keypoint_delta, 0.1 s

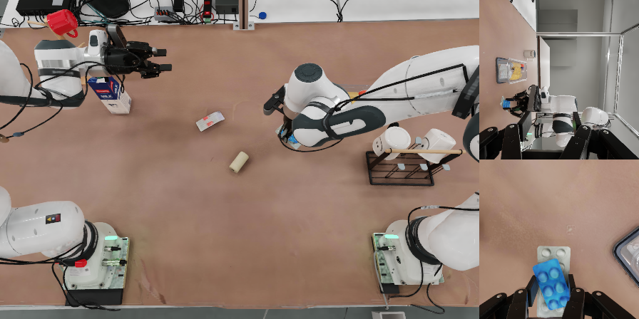R 168 960 462, 0 100 -1, 66 1 75, 45. L -232 696 587, 100 0 2, 0 -100 0, 61. Camera 1038, -2 93 36, 100 2 0

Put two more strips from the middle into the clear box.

R524475533526499511467501455 L500500500500504500500495500
